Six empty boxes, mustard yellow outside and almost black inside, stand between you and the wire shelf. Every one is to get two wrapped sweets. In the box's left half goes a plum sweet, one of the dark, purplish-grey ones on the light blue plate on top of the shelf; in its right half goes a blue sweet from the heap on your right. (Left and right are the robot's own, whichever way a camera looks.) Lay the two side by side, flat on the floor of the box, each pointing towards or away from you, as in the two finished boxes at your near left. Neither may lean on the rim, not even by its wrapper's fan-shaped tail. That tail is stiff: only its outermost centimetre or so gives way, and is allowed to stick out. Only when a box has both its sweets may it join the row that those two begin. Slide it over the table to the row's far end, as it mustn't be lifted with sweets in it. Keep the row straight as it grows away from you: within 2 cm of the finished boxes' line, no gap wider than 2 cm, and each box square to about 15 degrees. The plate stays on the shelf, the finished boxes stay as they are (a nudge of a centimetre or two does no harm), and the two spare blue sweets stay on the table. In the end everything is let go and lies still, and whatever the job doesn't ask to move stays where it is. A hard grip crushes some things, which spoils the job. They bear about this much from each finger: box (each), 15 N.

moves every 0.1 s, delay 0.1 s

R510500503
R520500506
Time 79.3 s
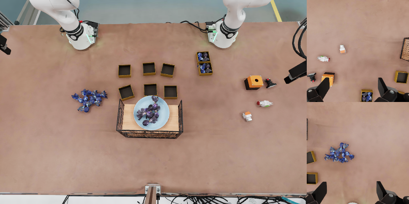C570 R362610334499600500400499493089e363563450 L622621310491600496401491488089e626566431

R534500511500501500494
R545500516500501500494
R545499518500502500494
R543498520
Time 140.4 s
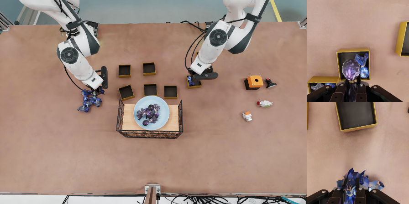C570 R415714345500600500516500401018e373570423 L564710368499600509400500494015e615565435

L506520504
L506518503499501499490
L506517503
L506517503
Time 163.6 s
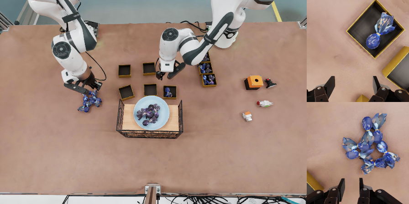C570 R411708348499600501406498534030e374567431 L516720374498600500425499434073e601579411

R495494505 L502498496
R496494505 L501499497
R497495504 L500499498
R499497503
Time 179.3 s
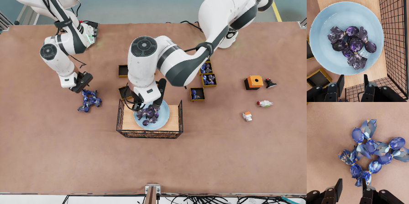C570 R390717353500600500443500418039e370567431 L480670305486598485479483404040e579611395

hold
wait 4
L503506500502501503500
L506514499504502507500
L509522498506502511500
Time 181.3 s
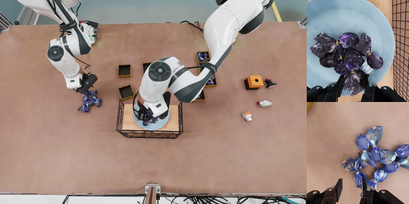C570 R395720352499600500443499418039e373568427 L482687301476597491481486403040e586612390

R508532489 L503500502501502503500
R508530489 L508501502502501503500
R508530490 L511501502
R507525490 L514501502
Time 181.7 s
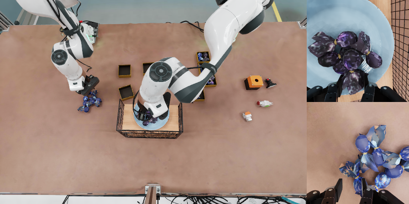C570 R396726352498600500444499417039e375570422 L482687301475596491480486403040e586612389

R507521490500503498500 L515499503
R507517491501503498500 L513498505
R507515491500503498500 L510496507
R507514491500502498500 L508496508
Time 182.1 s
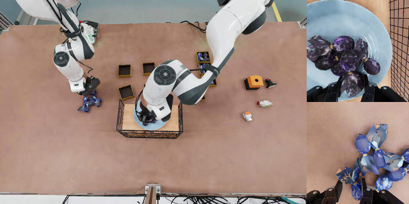C570 R396728352498600500444499417039e376572420 L484688299474596491481486403040e587612389

R507514492 L506496508
R505514493 L506496508
R502512496 L506496508
R499509497501500499461 L507498508501501500460
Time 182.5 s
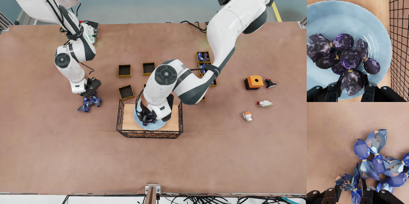C570 R398730350499600499442499419039e377573418 L484687299473596491481486403040e588611389

R498504499501499500461 L506501508501501499460
R498499500500499500462 L504505507501501499460
R499498502500498500478 L501506505501501499476
R500498504501499500484 L499506502500501499480
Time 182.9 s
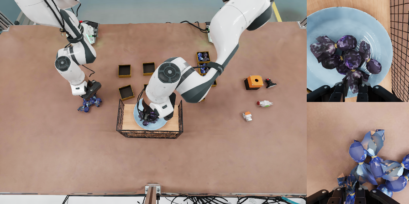C570 R397732349500600500441500419017e378574415 L486685301473596492480486403020e590607390

R500498504501499500484 L499506501500500500480
R499498504500500500484 L499505500500500500480
R499498503 L499505500
R499498503 L499505500
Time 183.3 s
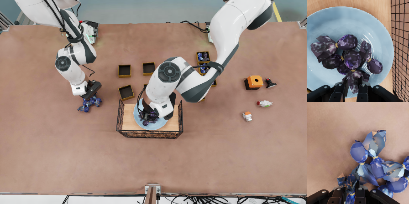C570 R398732349500600500442500418017e378574415 L486686301473596492480486403020e590607390

R499498503 L499505500
R499498503 L499504500
R499492503 L501498500
R499486503 L503492501
R499474503 L506481501
R499462502 L510469502
R499453501 L512458503
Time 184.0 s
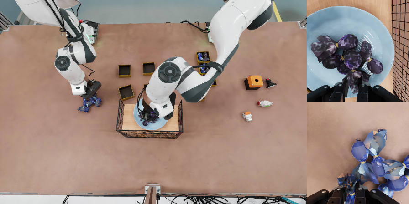C570 R398730349500600501442501418017e377573417 L486685301472596492480486403020e590606390

R498448501 L515449505
R497454502 L515451505
R496461502 L514457505
R495475502 L510469505
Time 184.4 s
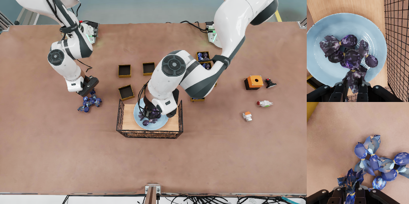C570 R399718349501600501442502419017e374569425 L489676301472596492480486403020e592602392

R494485501 L507479504
R494492500 L505486504
R494495499 L503488503
R494495498 L503488502
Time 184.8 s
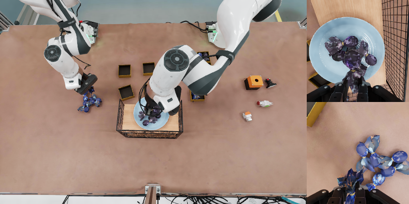C570 R399715350502600501442502419017e372567430 L490672302473596492480486403020e593600393

R495495497 L502490502
R495494497 L500493502
R498495498 L499497501
R500496499
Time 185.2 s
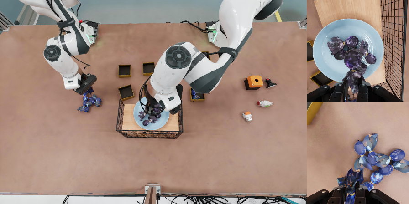C570 R397714350501600500442501418017e372567430 L491669302473596492480486403020e594599393

R501497500 L499502500
L500502499
L499501499
L499501498
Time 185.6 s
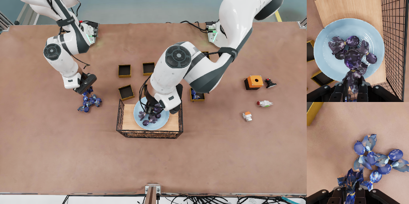C570 R398713349500600500442500419017e372567431 L491669303473596492480486403020e594598393

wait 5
L505497507499503499490
L512494516499506498490
L521491526498510497490
L531487534497512496490
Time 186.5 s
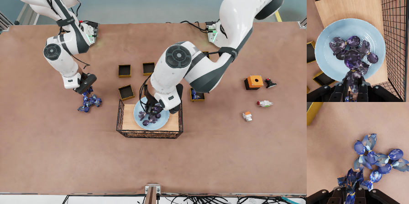C570 R397713350500600500442500419017e371567431 L492669304473596493476487404020e595597394

L536485538496512496490
R506501503500502500490 L542486540496513495490
R513501506500503500490 L545489541495513495490
R519501509500505500490 L546492540495513495490
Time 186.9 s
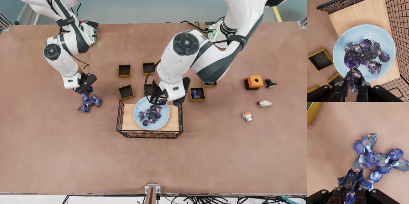C570 R398713350500600500441500419017e372567431 L499666314475597495463486408020e601587400

R517500508500504500490 L536495530496509496490
R525499512500506500490 L537496528496509496490
R532499515500509500490 L537496528496511496490
R539498519499511500490 L539496529496512497490
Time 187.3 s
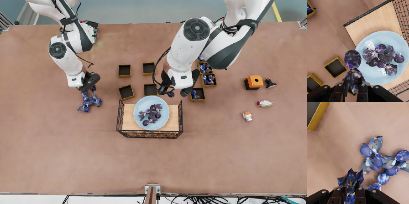C570 R403714352500600500437500423017e373567431 L509664323479598496451486414020e608578409

R544498522499512500490 L537495526496511497490
R545498523499512500490 L535494522495509497490
R545497522499513499490 L531494519495507498490
R531497515499509499490 L522494513496505499490
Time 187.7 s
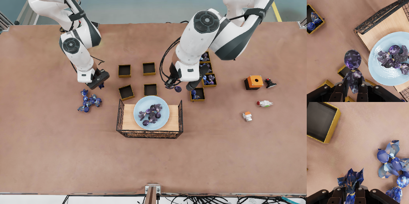C570 R416714359499600500427499431017e375567433 L519664330482598497441487421020e611572417

R531497514499510499490 L521495512496505499490
R534496514499511499490 L521496511496506499490
R541496517499512499490 L523496512496507499490
R535496513499509499490 L518495509496505499490
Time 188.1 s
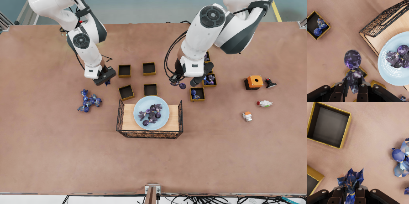C570 R425714364499600500420499440017e377567434 L524665335483599498435487425020e613569423

R534497512499508499490 L525499512496507498490
R533498511499509499490 L531503516495510498490
R534499511499510500490 L536506519495513498490
R534500510499509500490 L541512519495514497490
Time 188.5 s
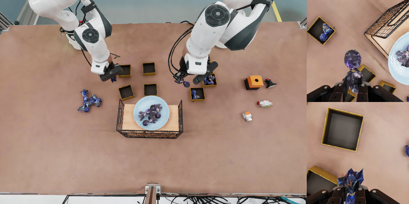C570 R434713369499600499415499448017e379567435 L531667339485599499428488432020e614567429

R532501509500508500490 L542516517494515496490
R529502507501507500490 L542519515494515496490
R521504503501504500490 L530512509495511498490
R525506505501505500490 L527515507495510498490
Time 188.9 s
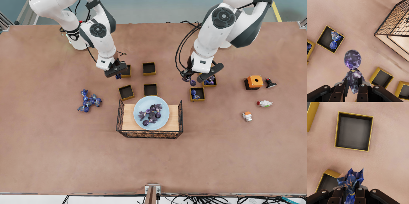C570 R442711373500600498411499455017e380567436 L542675345489599499417490445020e614565436

R531508508501507500490 L526518505495512498490
R538509512501509500490 L528523506496514498490
R534509509501507500490 L523517503496511498490
R538511511502508500490 L523519501496511498490
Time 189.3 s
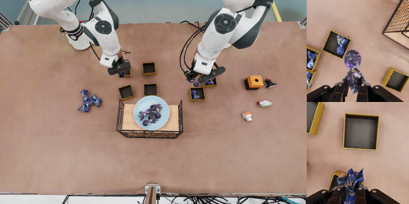C570 R448711376500600497408499461017e382567436 L549683348491600500411492456020e615565438

R541512512502510500490 L523522499495512498490
R547512515501512500490 L525528499495514497490
R540512512501509500490 L520521497496511497490
R542513514502509500490 L519525496496511497490
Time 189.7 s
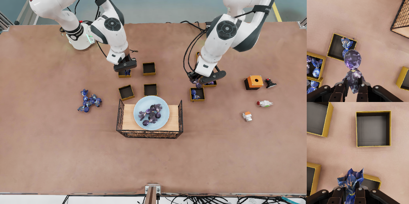C570 R458712380500600496404499471017e385569435 L556692351492600501406493466020e615565438

R543514514502511500490 L518529493496513497490
R547514515502512500490 L519537492496515497490
R540513512502509501490 L515531492497511497490
R540514513502509501490 L513532491498511498490
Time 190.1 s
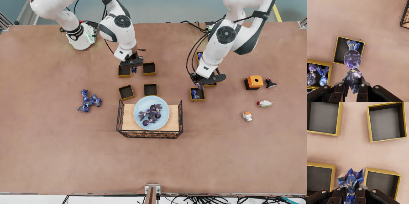C570 R468713385500600496402500481017e390570433 L562700352496600500403496477020e615565435

R538514511501509500490 L511529491498511498490
R537514511501509500490 L511527490498512498490
R534514511501508500490 L510525491498510498490
R529513508502506500490 L508521490498509499490
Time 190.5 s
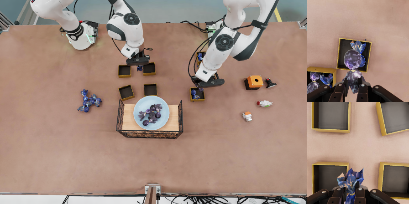C570 R477714389500600496400500490017e395573432 L566709353498600501401498486020e616567429

R525513506502505501490 L506517490497508499490
R522512504501505501490 L505514490497507499490
R520511503501504501490 L504511491497506499490
R519511503501503500490 L504510491497505499490
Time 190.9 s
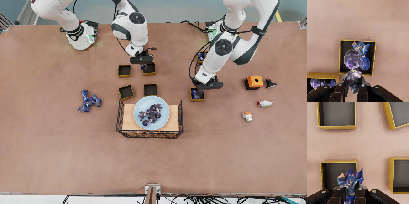C570 R482716392500600496400500495017e398574431 L568715353499600501400499492020e617568424

R517511503501503500490 L504509491497505499490
R517511503501503501490 L503509491497505500490
R516511502501503501490 L503509491497505500490
R514510501 L501507491497504500490
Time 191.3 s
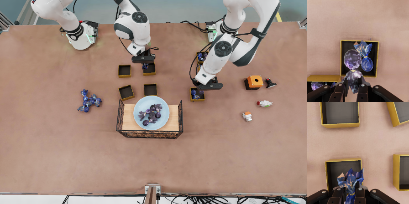C570 R485716393500600496400500498017e400575431 L570717353499600501400499495020e617569422

R511510500 L501504491497503500490
R509510499 L499502491497503500490
R508509498 L499501490497503500490
R508509498 L499500490497502500490
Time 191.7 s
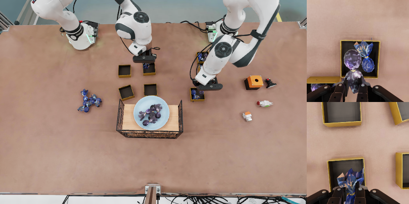C570 R486716394500600496400500499017e401576431 L570718353499600501400499497020e618570421

R507508498 L499500490497502500490
R506507499 L499501492
R503504500 L498501495
L498501497
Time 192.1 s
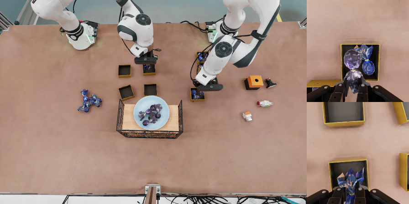C570 R488719393499600497400499500017e403578430 L571718351499600499400499499020e618570421

R499498500 L497500498
R498497500 L497499499
R498497500 L497499499
R498497501 L498499499
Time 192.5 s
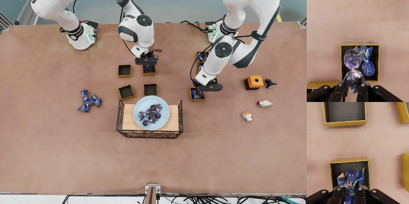C570 R488719393499600497400499500017e404578429 L570719351499600499400499499020e618570420

R498497501
R498497501
R498497501
R498497501
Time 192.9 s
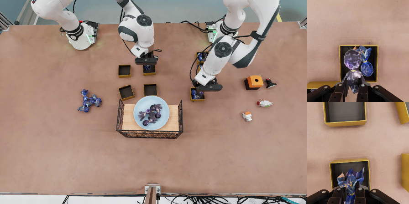C570 R488719393499600497400499500017e404578429 L570719350499600499400499499020e618570420

R498497501
R498497501 L500505500
R498498501 L500509499
R497504499 L500513499
R496510497 L498515499
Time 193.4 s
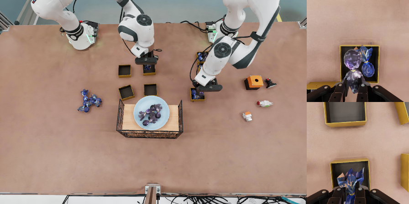C570 R488719393499600497400499500017e403578429 L570720351500600499400500498020e618570419

R496515497 L497515498
R498518497 L497514498
R500521498 L498513498
R502523499 L499512499
